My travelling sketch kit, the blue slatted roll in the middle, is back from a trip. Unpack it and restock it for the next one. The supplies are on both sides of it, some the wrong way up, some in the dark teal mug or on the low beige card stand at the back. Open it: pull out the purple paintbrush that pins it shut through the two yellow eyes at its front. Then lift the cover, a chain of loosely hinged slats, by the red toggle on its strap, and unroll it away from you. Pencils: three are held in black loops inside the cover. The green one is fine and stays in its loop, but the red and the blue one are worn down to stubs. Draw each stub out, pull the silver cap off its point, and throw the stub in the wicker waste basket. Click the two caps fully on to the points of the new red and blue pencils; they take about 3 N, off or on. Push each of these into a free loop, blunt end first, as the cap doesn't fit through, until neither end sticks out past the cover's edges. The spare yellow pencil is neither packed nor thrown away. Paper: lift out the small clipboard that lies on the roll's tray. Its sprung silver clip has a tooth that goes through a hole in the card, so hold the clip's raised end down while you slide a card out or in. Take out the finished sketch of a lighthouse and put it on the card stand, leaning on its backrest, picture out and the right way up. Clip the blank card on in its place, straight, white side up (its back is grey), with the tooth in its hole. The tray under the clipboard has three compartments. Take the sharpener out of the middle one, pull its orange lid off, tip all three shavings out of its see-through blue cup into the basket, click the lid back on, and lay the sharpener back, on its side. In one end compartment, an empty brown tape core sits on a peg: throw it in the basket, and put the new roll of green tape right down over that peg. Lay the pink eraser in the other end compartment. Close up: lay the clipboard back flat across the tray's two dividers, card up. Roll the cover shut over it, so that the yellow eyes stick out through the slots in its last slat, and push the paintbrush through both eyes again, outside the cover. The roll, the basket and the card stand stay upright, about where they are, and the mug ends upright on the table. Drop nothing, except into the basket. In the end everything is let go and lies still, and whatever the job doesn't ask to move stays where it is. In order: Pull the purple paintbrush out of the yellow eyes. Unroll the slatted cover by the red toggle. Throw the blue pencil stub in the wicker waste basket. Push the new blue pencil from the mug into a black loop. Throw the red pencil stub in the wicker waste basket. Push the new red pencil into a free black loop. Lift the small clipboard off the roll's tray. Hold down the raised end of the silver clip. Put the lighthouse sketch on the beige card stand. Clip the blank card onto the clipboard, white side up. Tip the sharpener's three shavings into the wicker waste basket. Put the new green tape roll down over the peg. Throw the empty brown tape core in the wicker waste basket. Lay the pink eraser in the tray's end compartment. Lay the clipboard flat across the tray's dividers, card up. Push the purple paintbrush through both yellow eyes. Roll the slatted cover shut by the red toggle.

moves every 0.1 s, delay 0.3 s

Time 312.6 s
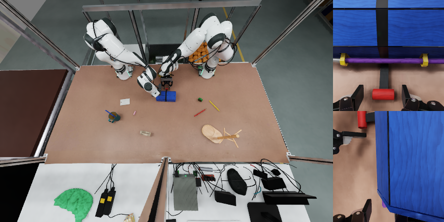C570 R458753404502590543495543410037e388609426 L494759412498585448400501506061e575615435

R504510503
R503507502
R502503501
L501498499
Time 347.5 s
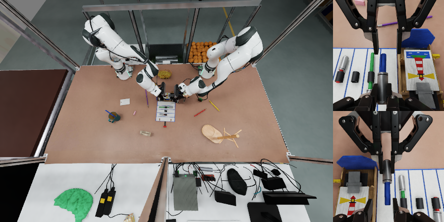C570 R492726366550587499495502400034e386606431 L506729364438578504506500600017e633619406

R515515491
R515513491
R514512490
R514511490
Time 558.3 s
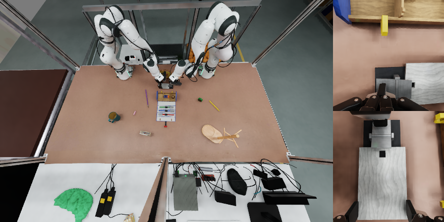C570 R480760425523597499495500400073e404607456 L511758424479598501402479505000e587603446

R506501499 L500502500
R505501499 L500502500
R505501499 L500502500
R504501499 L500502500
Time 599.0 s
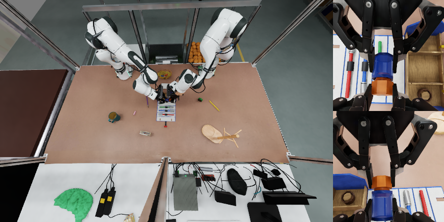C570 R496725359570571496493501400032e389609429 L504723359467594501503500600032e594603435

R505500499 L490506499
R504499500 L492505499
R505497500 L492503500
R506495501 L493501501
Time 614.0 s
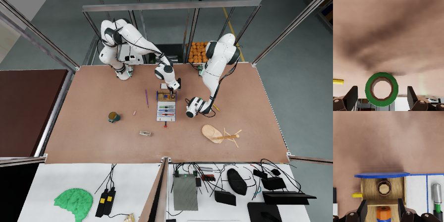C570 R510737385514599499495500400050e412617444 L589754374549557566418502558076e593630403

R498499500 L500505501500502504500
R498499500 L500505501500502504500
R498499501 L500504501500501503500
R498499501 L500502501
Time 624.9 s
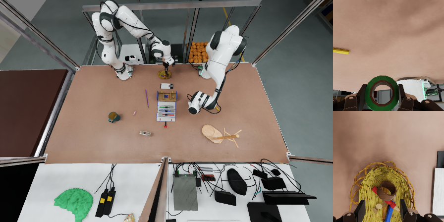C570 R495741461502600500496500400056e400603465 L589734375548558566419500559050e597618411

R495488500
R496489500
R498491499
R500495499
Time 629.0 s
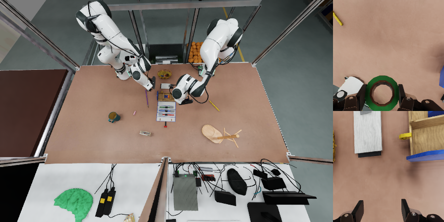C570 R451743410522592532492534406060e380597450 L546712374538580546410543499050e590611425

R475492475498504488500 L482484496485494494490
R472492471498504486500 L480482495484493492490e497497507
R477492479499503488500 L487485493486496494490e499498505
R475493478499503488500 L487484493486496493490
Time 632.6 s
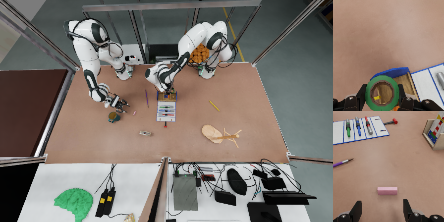C570 R393745344573564476468501405066e367604425 L510723384555584505471525408050e568620435

L507526497489494500490
L506522496490495500490
L505518496491496501490
L504517495491497501490
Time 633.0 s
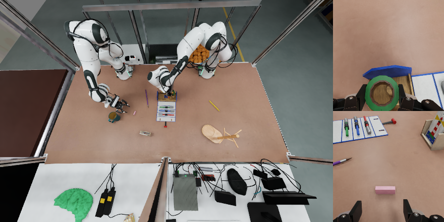C570 R392746343573564475468500405066e367605424 L512736386555584504486514402050e567622435

L505516495491498500490
L505514495492499500490
L504513494493499500490e495499510
L504512494493499500490e495499512
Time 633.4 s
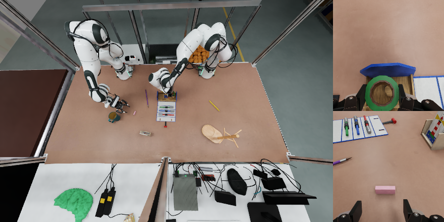C570 R392746343573564475468500405066e368605424 L513741386554584503492509401050e566623435

L504511495493499501490
L502512499495498501490
L502510501497498502490
L502507500498499502490
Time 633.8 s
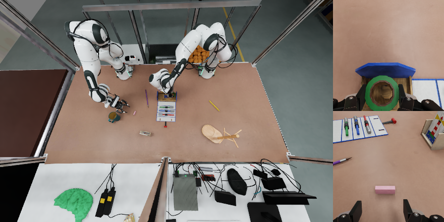C570 R392746343573564475468500405066e368605424 L514744385556583500495503400050e564624436

L502505499e500497506
L502504499e500496506
L502503499
L502504500
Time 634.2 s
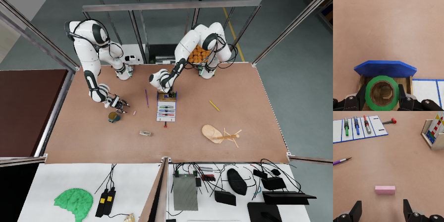C570 R392746343573564475468500405066e368605424 L514746386556583499496501400050e563625438

L502503501
L503501500
L502498500
L501496501
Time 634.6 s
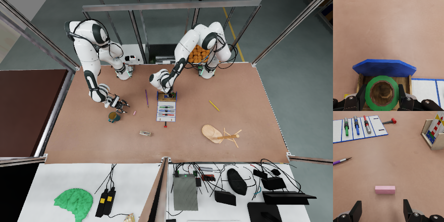C570 R392746343573564475468500405066e368605424 L513747385555583498496500400050e563625439

L501495501
L500496501
L501497501
hold
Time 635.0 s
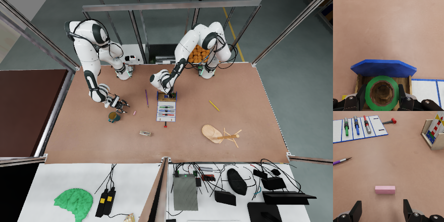C570 R392746343573564475468500405066e368605424 L514747385555584498497500400050e563624439

hold
hold
hold
hold
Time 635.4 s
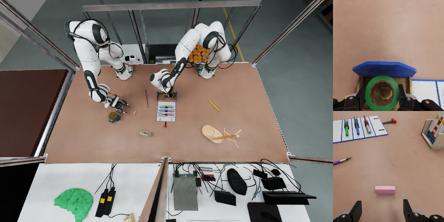C570 R392746343573564475468500405066e368605424 L514746385554584498496500400050e564623439

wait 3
R506507495500501501500 L500506498
R512516489 L501510496500501498490
R518523487500502502500 L502513496
R520529487 L502515496
R516528489500501503500 L500514496e489511506
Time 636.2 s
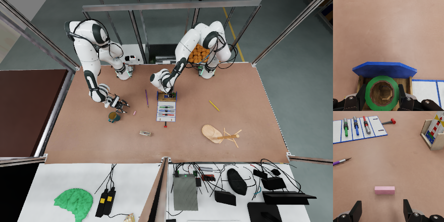C570 R393745342573563474467500406066e368605423 L514747385554584498496500400050e563624439

R514526491500500503500 L499512496e488510508
R512522492500500503500 L499510497
R511518493500499503500 L498509498
R508514494500499503500 L498509499
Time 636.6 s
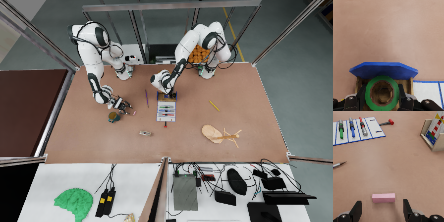C570 R399751340573562473465501406066e371608420 L515749385555583498496501400050e562625439

R508513494500499503500 L498508498
R507513494500499503500 L499507498e492507506
R506513495500500503500 L499506498e491507508
R506513495500500503500 L499505497
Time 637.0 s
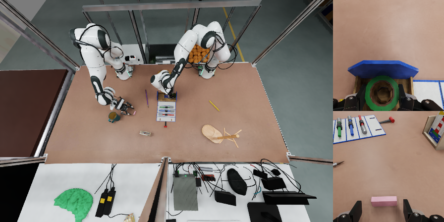C570 R402753339574562474465501406066e373610418 L515750385555583497495500400050e561625442

R506513495500499504500 L498505498
R505513495500499504500 L498506499
R505513495499499504500 L498504498
R504512496499500503500 L498502497
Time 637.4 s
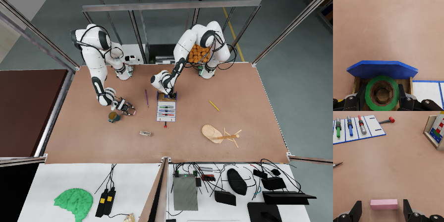C570 R404754339574562474465502406066e374611417 L515751385556583497495500400050e560626443

R502511496500500503500 L498500497e496504505
R501510497500500504500 L497498498e496503505
R500509496500499504500 L498498499
R501508496500499503500
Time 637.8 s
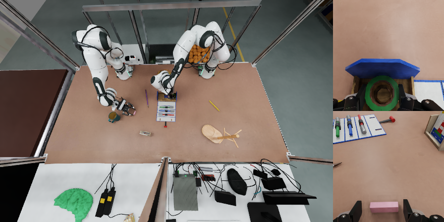C570 R405756339574562474465501406066e374612416 L515752385556583498495500400050e559627444

R501508497500499503500
R501508498 L502500501
R501506499 L502500500
R500504499 L502499500
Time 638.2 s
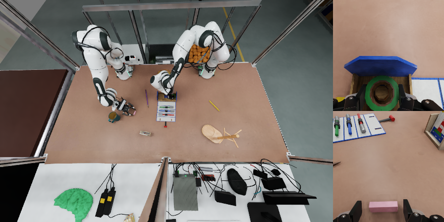C570 R405756338573563474466501406066e375612416 L514752384556583497494500400050e558628445

hold
hold
R499498500
R499498500
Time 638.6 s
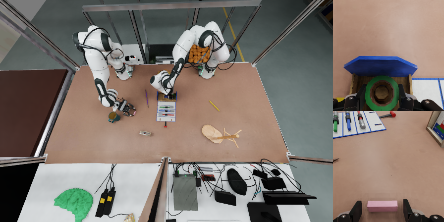C570 R406758338572564475466500406066e376613415 L515752384556583497495500400050e558628445

R499498500
R499498500
R499498500
R499498500
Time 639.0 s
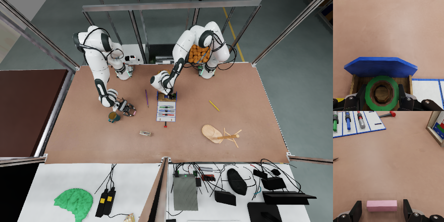C570 R406758338572564475466500406066e376614415 L515752384556583497495500400050e558628445

R499498500
R499498500
R499498500500501500460 L500502501
R499498500500501500460 L500503501
R500498501500501500460 L500505501
R500498501500500500460 L501506500
R500498501500500500460 L501508500
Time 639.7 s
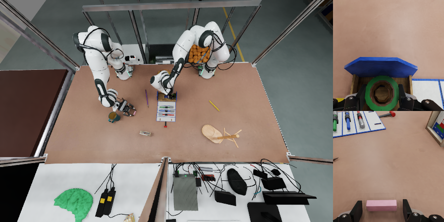C570 R405758338572564474466500406047e376614415 L515752384556583497495500400050e558628445

R500498501500500500460 L500508500e494505507
R500498501500500500460 L500509500e493506508
R500498501 L499510498
R500493501 L499511498
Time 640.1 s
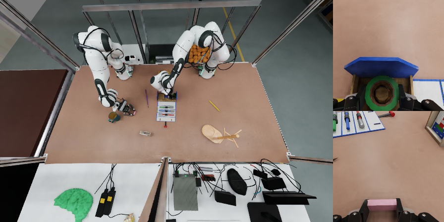C570 R405758337572564474466500406044e376614415 L515753385556583498495501400050e557628445

R500489501 L498511497
R501478502 L498510498
R501470503 L498509498
R501473505 L498507498
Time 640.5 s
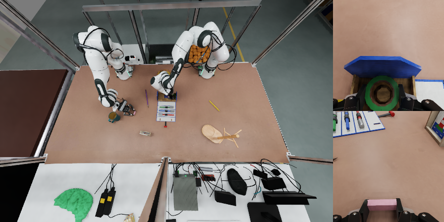C570 R405758337572564474466500406044e375613415 L516754385557582498495501400050e556630446

R500472509 L498506498e495504508
R500474511 L498505498e495504509
R500477512 L498505497
R500480511 L499505498
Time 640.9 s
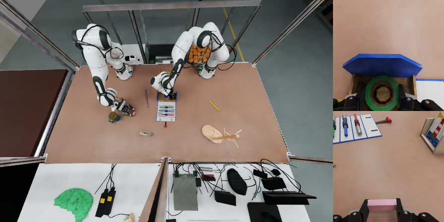C570 R405751335572564472465498406044e374610418 L516755385557582499496501400050e555630447

R501483511 L499504498
R501486511503499500490 L501502498
R501487511503499500490
R501488511503499501490
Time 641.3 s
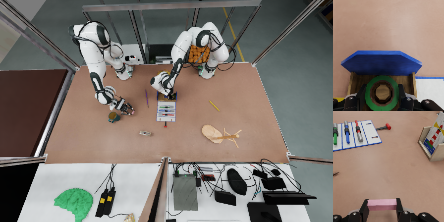C570 R405745335572563472465498406044e372607422 L515756385556583497495500400050e554631448

R500488511503498501490 Le498500506
R501490510503498501490 Le498500507
R501492510503499501490
R501495510
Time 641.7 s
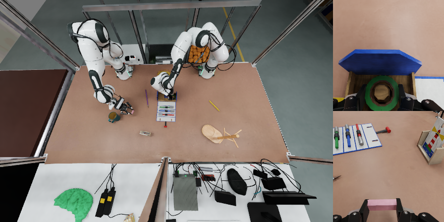C570 R405743335572563471465498406044e371605424 L515757385556583498495500400050e554632448

R501497511503499501490
R502498510503498501490
R502498510503498501490
R502498508
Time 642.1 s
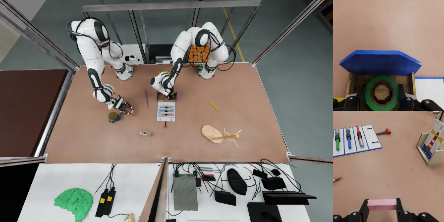C570 R405741335572563471464498407044e371604426 L515756384556583497495500400050e554632450

R502498505
R501499503
hold
hold
